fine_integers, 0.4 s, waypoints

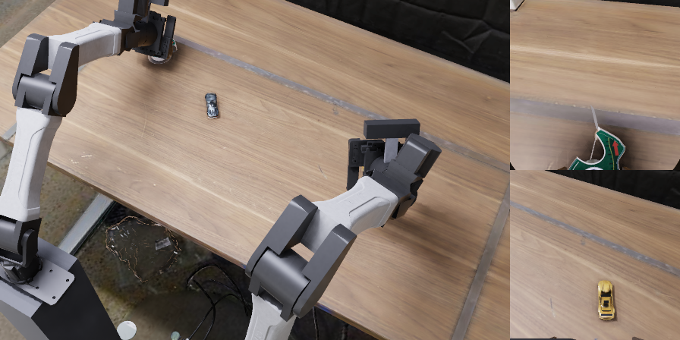R 466 -269 115, 73 44 -52, 52 -85 0, 74. L 621 354 19, 77 12 -63, 15 -99 0, 53. Camera -227 -387 1080, 50 27 -82, 48 -88 0
46562,-26878,11450,-24379,-6813,-13646,7400,62095,35410,1937,-27659,-2087,-13267,5273

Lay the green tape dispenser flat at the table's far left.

46568,-26881,11450,-24380,-6807,-13660,7366,62416,35679,2410,-27488,-2249,-13436,1264
